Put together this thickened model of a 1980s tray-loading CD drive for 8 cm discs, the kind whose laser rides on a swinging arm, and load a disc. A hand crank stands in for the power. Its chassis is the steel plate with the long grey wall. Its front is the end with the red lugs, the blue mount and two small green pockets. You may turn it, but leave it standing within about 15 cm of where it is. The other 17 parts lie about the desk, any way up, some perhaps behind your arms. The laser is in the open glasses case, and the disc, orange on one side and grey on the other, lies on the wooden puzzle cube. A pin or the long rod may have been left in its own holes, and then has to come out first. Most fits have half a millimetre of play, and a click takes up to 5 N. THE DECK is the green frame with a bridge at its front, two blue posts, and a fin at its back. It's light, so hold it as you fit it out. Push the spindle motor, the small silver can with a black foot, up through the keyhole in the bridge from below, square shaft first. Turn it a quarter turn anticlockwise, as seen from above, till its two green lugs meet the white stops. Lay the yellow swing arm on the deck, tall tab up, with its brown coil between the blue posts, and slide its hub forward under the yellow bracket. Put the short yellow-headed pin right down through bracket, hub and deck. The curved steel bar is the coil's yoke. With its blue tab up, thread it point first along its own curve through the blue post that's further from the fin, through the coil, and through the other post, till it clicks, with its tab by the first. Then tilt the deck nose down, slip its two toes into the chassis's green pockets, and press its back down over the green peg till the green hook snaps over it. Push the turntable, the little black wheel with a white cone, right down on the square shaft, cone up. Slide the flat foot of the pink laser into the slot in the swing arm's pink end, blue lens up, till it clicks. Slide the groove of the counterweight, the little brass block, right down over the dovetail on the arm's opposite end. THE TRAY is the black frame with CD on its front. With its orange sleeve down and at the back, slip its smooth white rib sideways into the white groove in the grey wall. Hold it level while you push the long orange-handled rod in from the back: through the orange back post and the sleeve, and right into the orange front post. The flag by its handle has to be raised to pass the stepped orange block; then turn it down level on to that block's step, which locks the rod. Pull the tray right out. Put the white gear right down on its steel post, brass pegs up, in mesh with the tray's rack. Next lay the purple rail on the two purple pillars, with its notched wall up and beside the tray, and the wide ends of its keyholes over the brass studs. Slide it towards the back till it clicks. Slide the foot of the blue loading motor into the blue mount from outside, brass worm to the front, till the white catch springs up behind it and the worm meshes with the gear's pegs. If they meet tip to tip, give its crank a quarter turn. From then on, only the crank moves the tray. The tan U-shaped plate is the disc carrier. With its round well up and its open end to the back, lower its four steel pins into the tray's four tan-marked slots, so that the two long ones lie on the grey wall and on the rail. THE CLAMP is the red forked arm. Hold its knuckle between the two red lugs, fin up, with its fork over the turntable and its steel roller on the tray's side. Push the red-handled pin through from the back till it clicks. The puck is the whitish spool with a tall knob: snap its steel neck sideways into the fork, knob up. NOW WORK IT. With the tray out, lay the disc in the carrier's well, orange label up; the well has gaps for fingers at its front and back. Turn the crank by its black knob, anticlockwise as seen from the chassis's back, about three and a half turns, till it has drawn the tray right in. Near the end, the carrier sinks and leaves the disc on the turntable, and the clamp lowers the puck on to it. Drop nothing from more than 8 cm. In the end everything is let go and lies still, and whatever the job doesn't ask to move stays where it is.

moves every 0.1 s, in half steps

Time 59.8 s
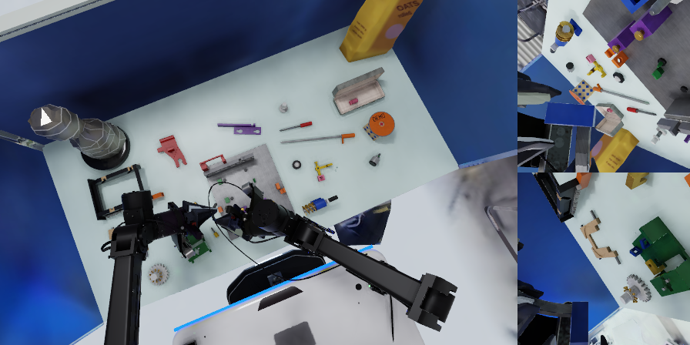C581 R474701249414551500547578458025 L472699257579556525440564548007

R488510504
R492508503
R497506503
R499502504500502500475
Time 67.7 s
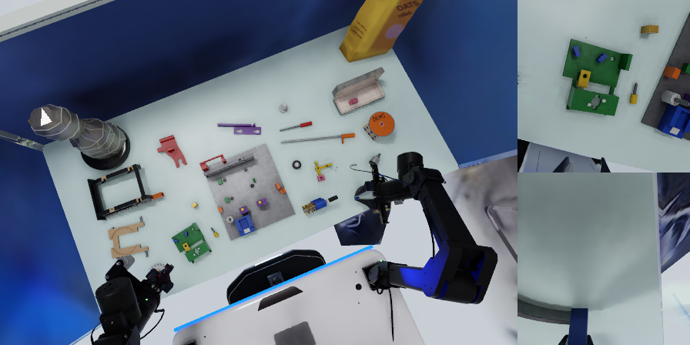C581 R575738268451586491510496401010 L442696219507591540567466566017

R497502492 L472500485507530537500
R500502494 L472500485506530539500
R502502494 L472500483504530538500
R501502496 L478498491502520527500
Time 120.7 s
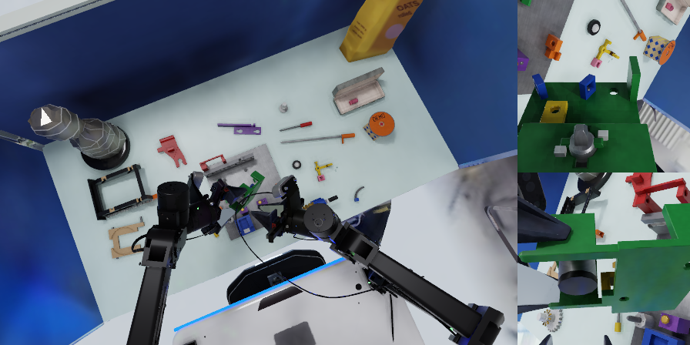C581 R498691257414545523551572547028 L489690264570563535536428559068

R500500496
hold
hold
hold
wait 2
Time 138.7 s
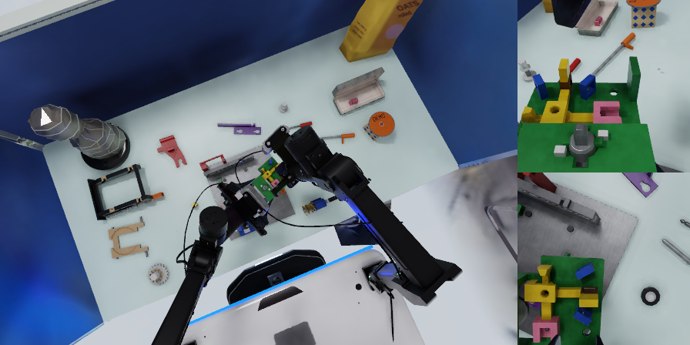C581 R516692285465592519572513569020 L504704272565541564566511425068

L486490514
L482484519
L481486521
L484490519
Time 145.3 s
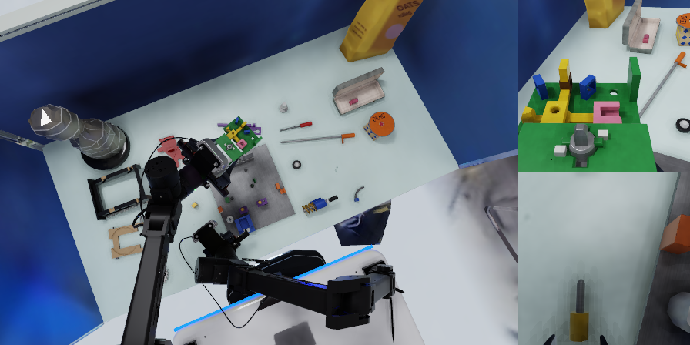C581 R469739239469586540580501560024 L482687295565541563566511425068

R493514508
R492514505
R493508502
R496502500
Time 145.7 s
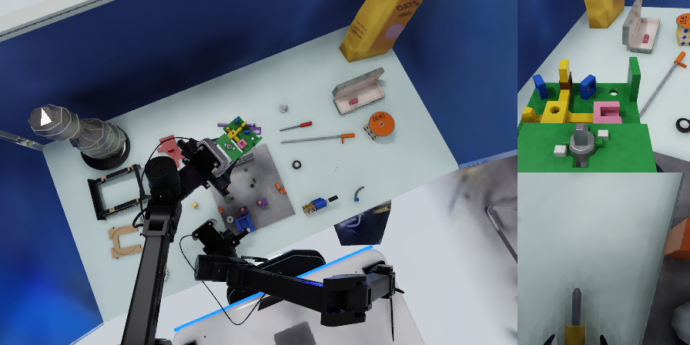C581 R469742240469586540580501560024 L482687295565541563566511425068

R496498500499498502476
R496500499500498500476
R496500499500498500488
R498500499500498500490
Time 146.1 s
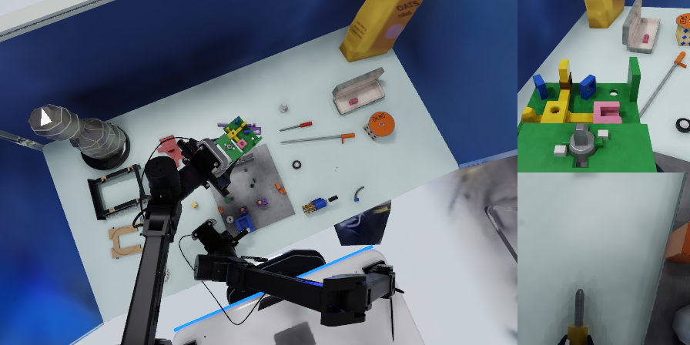C581 R468741240469586540580501560010 L482687295565541563566511425068

R498500499500498500490
R498502499500500500490
hold
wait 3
R500484500
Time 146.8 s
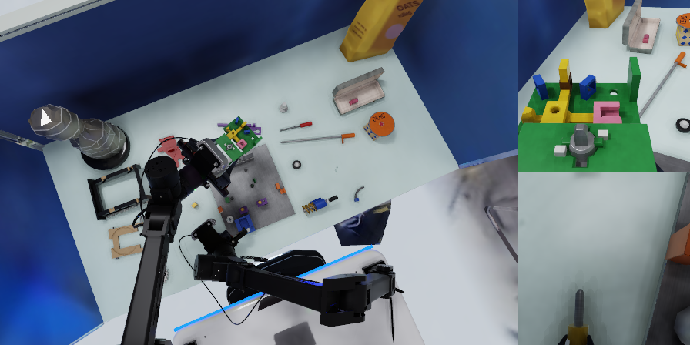C581 R468741240469586540580501560010 L482687295565541563566511425068

R500468500
R506450500497502501491
R512434502495504502491
R521438506484510507491
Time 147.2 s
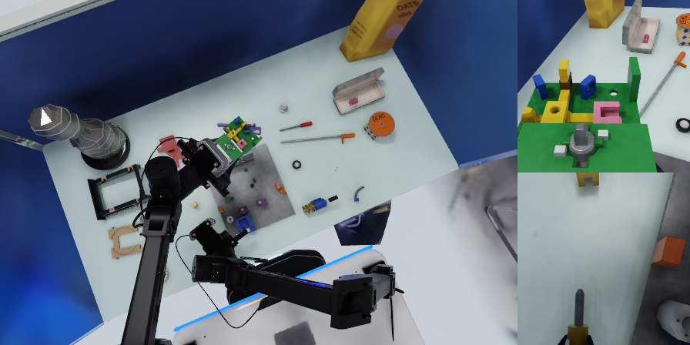C581 R469733240468586539581503559010 L482687295565541563566511425068

R532450512475516509490
R541462516468522511490
R546468514465524512490
R546468509463524511490
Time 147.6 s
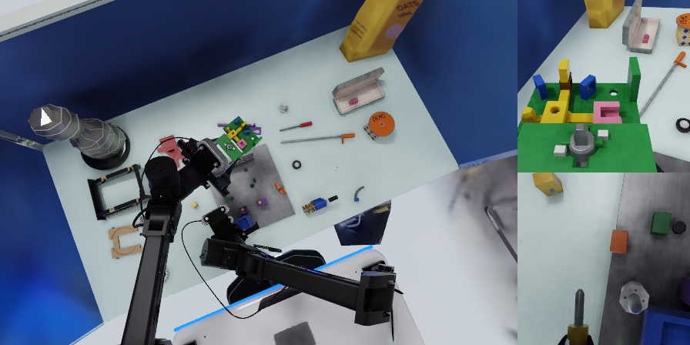C581 R476725244466590527587519545010 L482687295565541563566511425068

R543466510463524513490
R543468510463524513490
R543468510461526513490
R544468509461524513490
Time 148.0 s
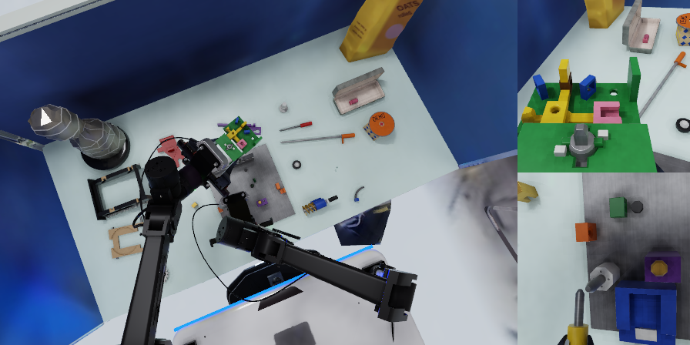C581 R483719247461591513590535524010 L482687295565541563566511425068

R544466509461524513490
R544466509463524513490 L495504492491492501490
R542466508463524513490 L489508483483484500490
R543468506463524513490 L481510478478476500490
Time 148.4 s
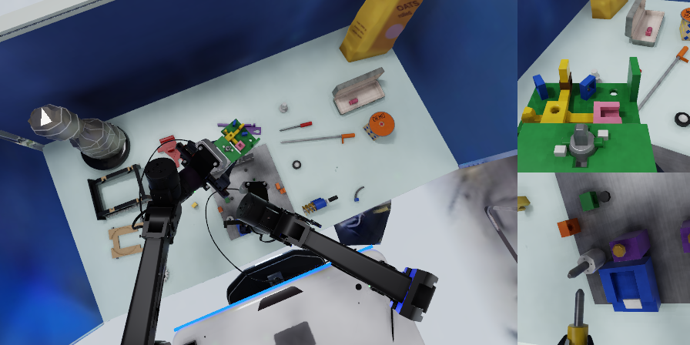C581 R491712251455589500589545501010 L480688293562545564569506428068

R542466508461524513490 L482506474479474498490
R540466507461522513490 L482506474481474499490
R538468506460522514490 L482508474481474499490
R533472509460522514490 L480508473480476501490
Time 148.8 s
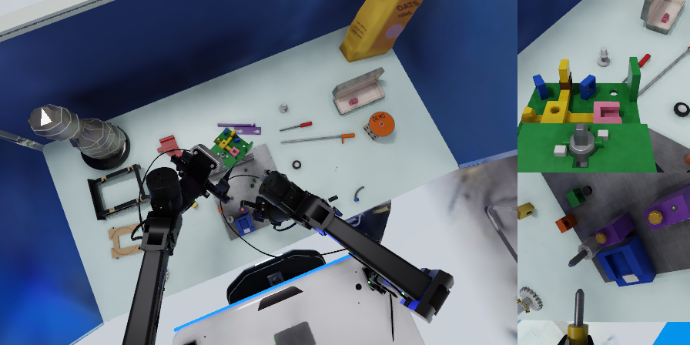C581 R498706255446584489583550476010 L477689289553553567579498439068

R527474513460522514490 L480510473482476502490
R519480518462522515490 L480510473483476500490
R512482520462522515490 L481510471485476500490
R509484521460522514490 L481508471487478501490
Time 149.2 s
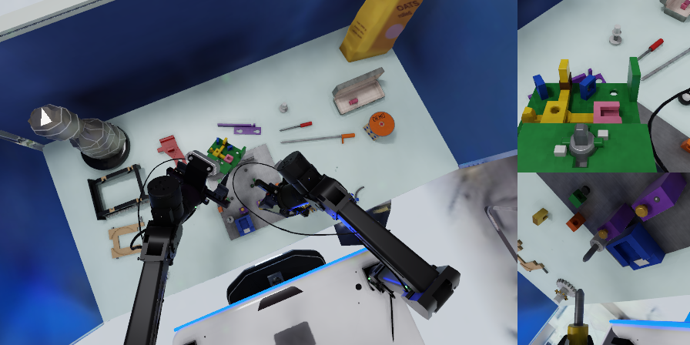C581 R502703260437575481573549452010 L474691284544560567586493450068

R508486523459524516490 L480510473487478501490
R508482524459524516490 L480510473487478501490
R506482524461522517490 L480510473487478501490
R506484524461522517490 L481508471489478502490
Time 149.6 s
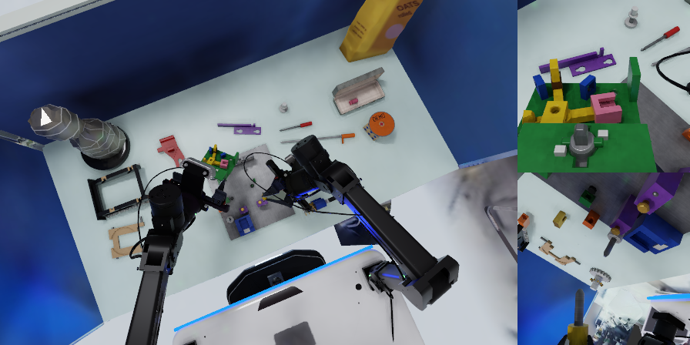C581 R504701267428565476560541431010 L471693279536565567592490462068

R505480526461522517490 L479508472489478502490
R505482526459522516490 L479508472489480502490
R507482526459522518490 L479510472490480503490
R507480526460524519490 L479510470490480503490
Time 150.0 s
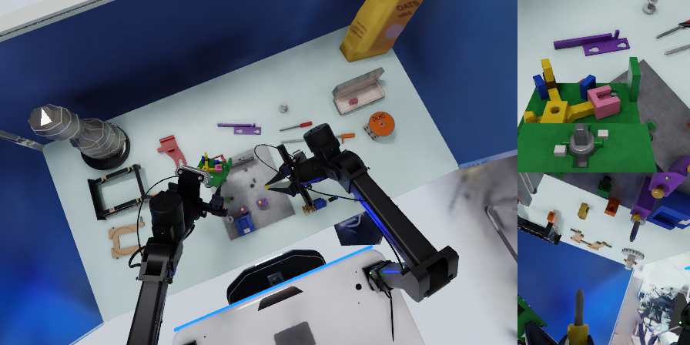C581 R506699273418552476544529415010 L468694274528569566595488472068

R507480526460524519490 L479510470490480505490
R504480527461522517490 L477508470490478505490
R506480528459522518490 L477510470492478503490
R506482524461520517490 L477510470492480503490
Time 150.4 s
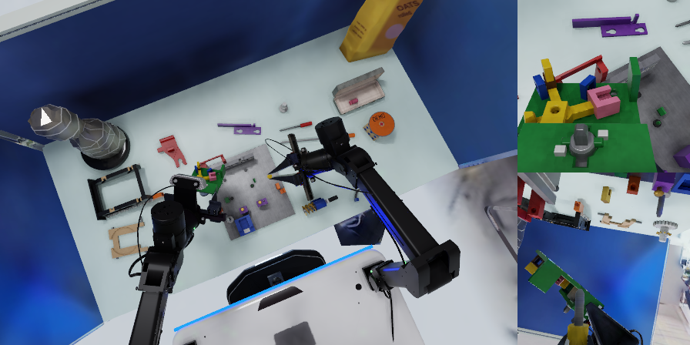C581 R508697280411540480527512404010 L465695269520573565598488484068

R506482522466518517490 L479508472492480503490
R503484510479508511490 L479508472492480505490
R500486500489502506490 L477510470492480505490
R498490493494498504490 L476510469492480505490
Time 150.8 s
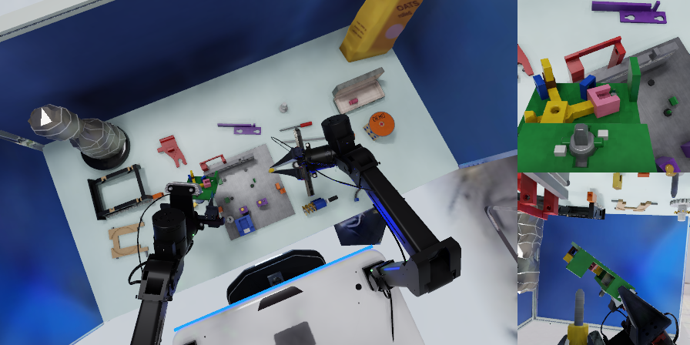C581 R509696283408535483519503402010 L462696264513576563599489494068

R498492493496498505490 L476508469493480506490
R497492490498496506490 L477508470493482506490
R499492491498496506490 L477508472493482506490
R498494493 L475510471493480506490
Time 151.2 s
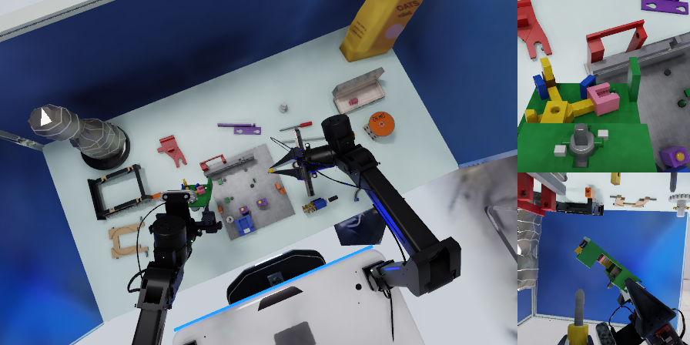C581 R508695283407533482520502402010 L459697260505579561599490504068

R500496496 L474510468493480506490
R499498497 L476508469495482507490
L478506474495484507490
L482506480495486507490
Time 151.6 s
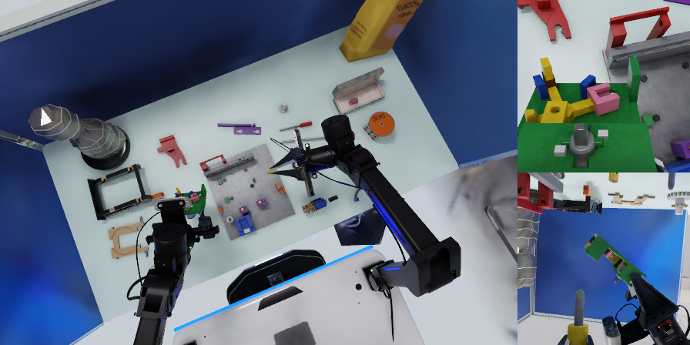C581 R508695282407532481521502402010 L456698255500580560599492511068

L486506486498490506490
L484506485498490506490
L482504485498490506490
L481504482498488506490
